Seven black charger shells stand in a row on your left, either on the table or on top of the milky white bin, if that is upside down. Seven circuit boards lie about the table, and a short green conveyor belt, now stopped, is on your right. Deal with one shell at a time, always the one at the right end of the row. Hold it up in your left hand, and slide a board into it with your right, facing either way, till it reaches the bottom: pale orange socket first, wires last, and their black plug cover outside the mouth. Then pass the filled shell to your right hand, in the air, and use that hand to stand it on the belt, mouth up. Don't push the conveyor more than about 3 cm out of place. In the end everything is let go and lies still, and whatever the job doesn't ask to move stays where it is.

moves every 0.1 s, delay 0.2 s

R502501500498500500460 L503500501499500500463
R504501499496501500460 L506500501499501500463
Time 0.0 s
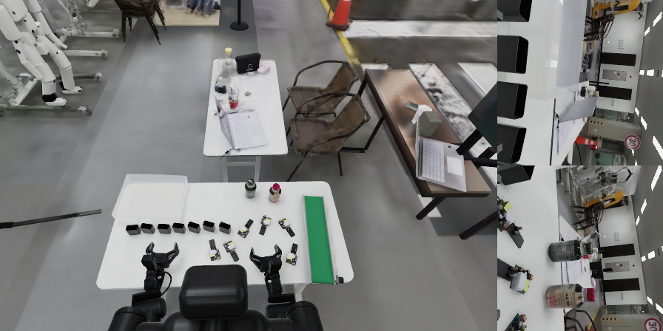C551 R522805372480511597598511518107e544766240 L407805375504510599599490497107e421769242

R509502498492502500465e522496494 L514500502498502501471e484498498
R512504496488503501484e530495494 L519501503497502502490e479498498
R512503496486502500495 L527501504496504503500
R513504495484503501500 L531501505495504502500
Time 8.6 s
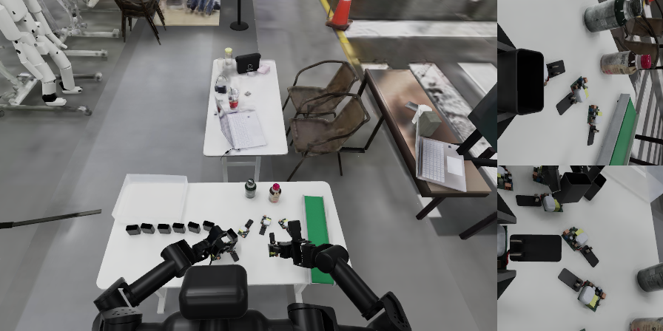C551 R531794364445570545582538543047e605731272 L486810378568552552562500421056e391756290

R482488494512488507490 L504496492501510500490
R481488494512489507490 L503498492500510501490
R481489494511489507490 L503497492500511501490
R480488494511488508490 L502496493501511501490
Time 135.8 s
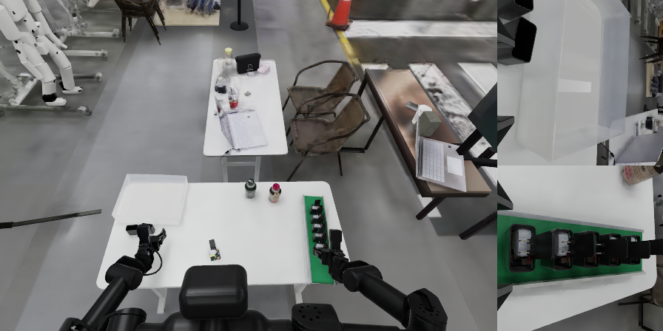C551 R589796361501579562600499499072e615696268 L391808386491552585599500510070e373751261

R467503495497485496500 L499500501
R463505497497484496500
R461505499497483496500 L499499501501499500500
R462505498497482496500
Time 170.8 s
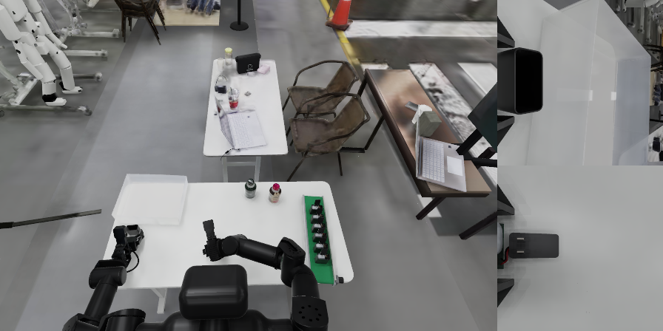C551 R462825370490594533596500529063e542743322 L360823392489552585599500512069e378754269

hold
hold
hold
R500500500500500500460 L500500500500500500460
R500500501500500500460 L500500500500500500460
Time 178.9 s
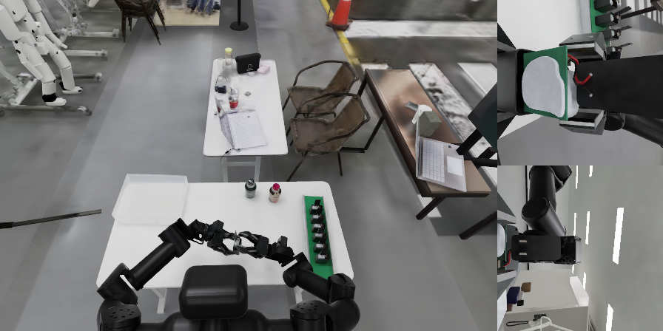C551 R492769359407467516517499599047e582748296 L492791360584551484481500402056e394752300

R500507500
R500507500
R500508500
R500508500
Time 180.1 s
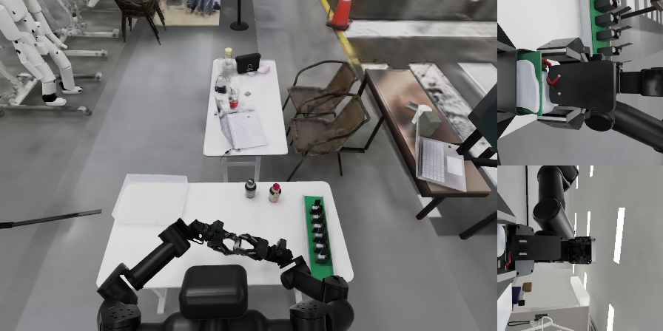C551 R492774359407467516517500599049e578752296 L492791360584551484481500402056e394752300

R500500500500500500509
hold
hold
hold
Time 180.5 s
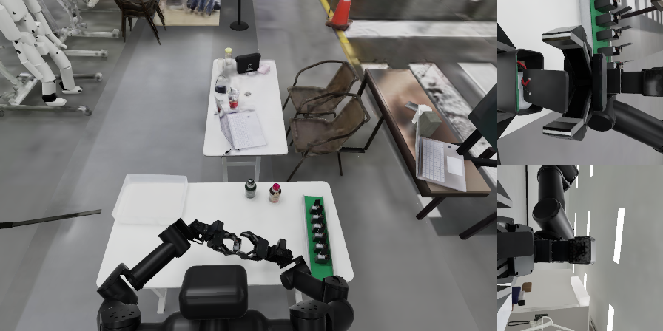C551 R492774359407467516517500599075e579751296 L492791360584551484481500402056e394752300

hold
R500500500499500496500
R499501501498500492500
R501499502498500486500
R500498502497500483500
R501497502497499482500
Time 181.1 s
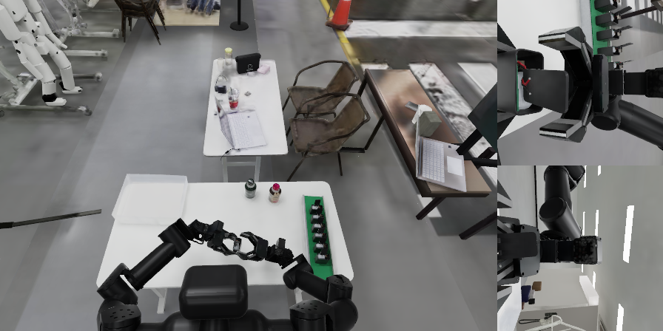C551 R491776359404478517517501598075e584746296 L492791360584551484481500402056e394752300

R500498501497499483500
R500499502498500483500
R500501501497500482500
R500499502497500482500
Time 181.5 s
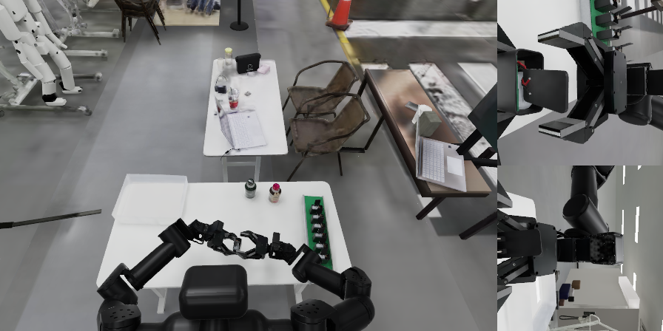C551 R491777360402505518518501598075e594735297 L492791360584551484481500402056e394752300

R500499502498500483500
R500499502498500483500
R500500501497500483500
R499499502498500483500
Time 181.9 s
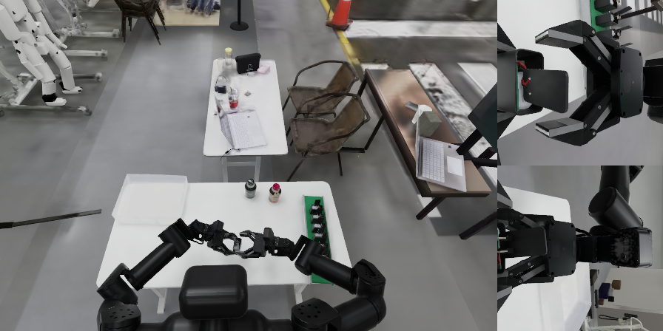C551 R491780360407531517518501598075e599725298 L492791360584551484481500402056e394752300

R499499502498500482500
R499499502497500482500
R499498503497500483500e495493514
R497497503498499483500e491496517
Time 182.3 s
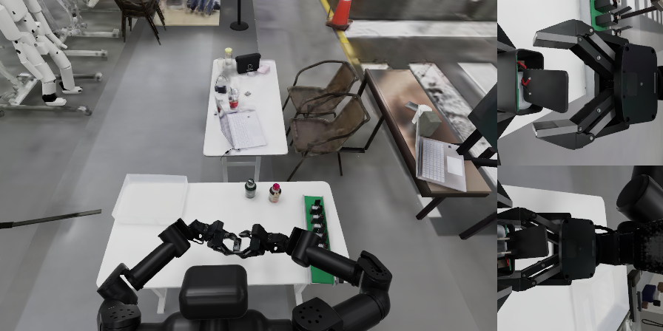C551 R491782360418556515520502598075e600720302 L492791360584551484481500402056e394752300

R497498503498499483500
R496497503498499485500
R497498503499500486500
R498497503500500492500
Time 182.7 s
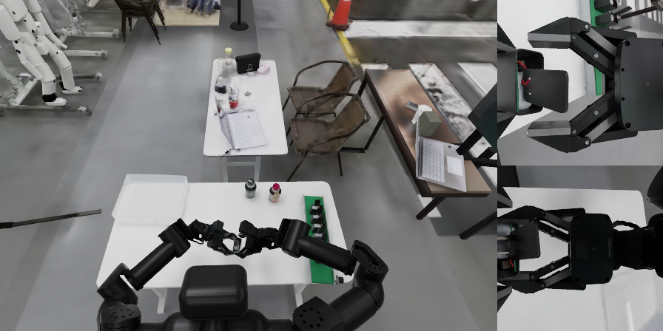C551 R491784360437577512520501598075e595718309 L492791360584551484481500402056e394752300

R498495503
R501498503
R501498502
R500498502
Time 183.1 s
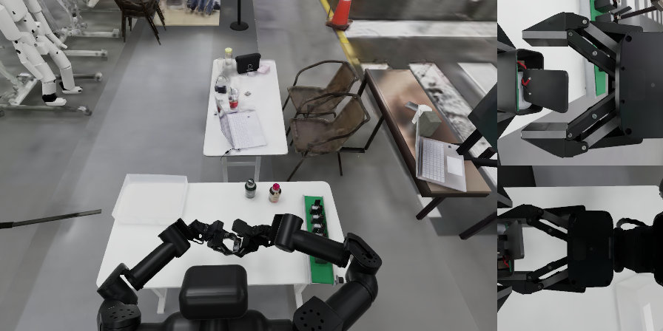C551 R490783360440579511519501598075e593717313 L492791360584551484481500402056e394752300

R500498502
hold
hold
hold
hold
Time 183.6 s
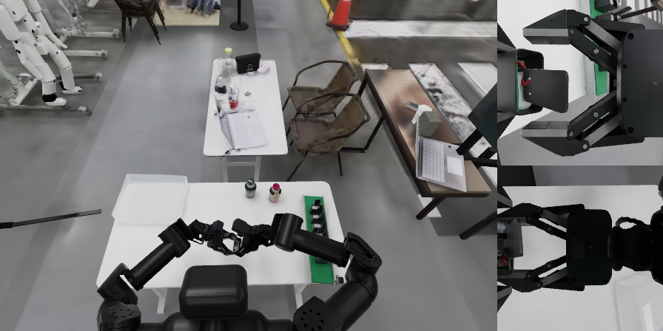C551 R490783360440579512519500598075e592717313 L492791360584551484481500402056e394752300

R500500500500500500460
R500500500500500500460
R500500500500500500460
R500500500500500500460
R500500500500500500460
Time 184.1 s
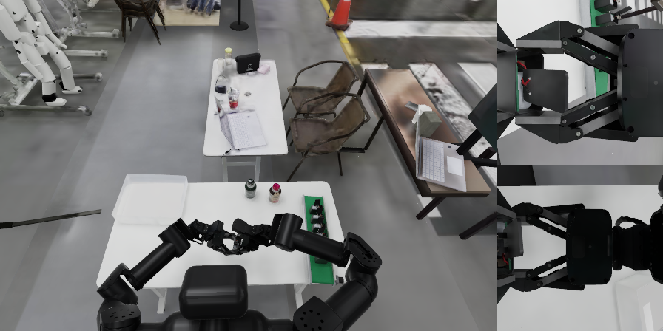C551 R490783360440579512519500598056e592716313 L492791360584551484481500402056e394752300

R500500500500500500460
hold
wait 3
L499499500500500500516
L498499501500500500516
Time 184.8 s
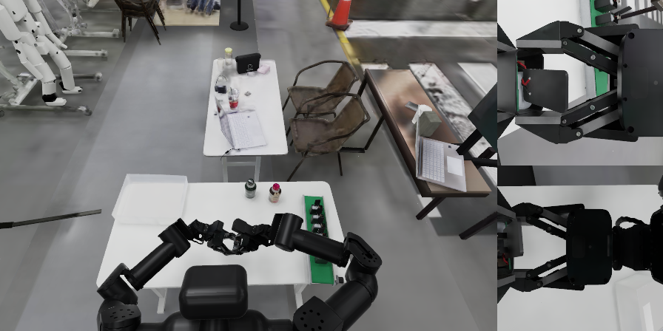C551 R490783360440579512519500598056e592716313 L492791360584551484481500402056e394752300

R504500499 L492495502500500500513
R508499498 L486493503
R517500496500503500490 L477491505500497501500
R523500494500505500490 L472490505500494501500
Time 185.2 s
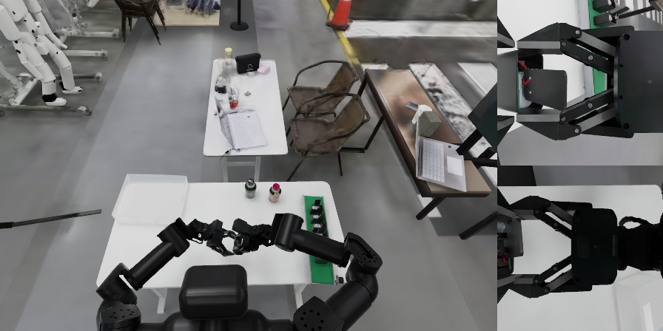C551 R491783360440579512519500598056e594716311 L490789360585551483481500402069e392751299

R530503492500508500490 L476495503500495501500
R533505490500511500490 L485500501500496501500
R536507489499513500490 L490501500500496501500
R535507489499514500490 L490500499499497500500
